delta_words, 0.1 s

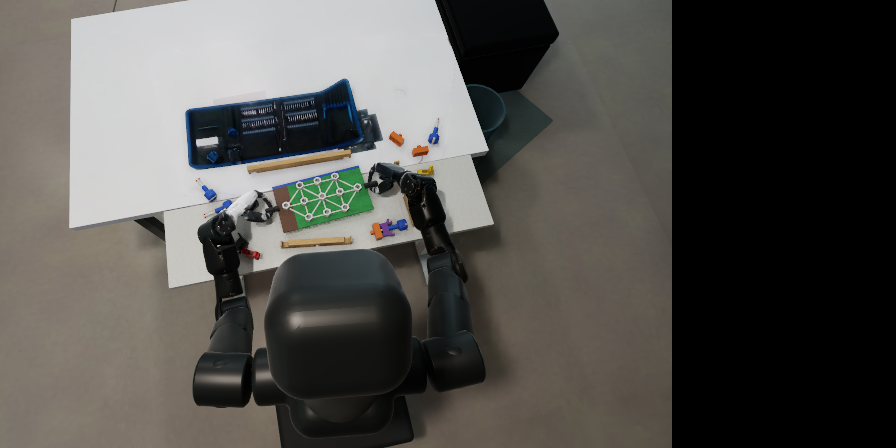R 96 1136 499, -67 72 -18, -20 6 98, 13, tips -33 90 167, -35 130 177, -33 94 115, -52 95 113, -70 99 108. L -203 1124 415, 76 65 -1, -13 16 98, 15, tips 4 93 163, 5 134 174, 14 99 112, 32 102 111, 50 107 111. Camera 1151, -1 95 31, 100 1 0

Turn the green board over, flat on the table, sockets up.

R left 3 down 2 near 2 tipaway 3 cw 2 close 13i500500500 L left 5 down 6 away 11 tipaway 2 cw 2 tipleft 3 close 15i500500500
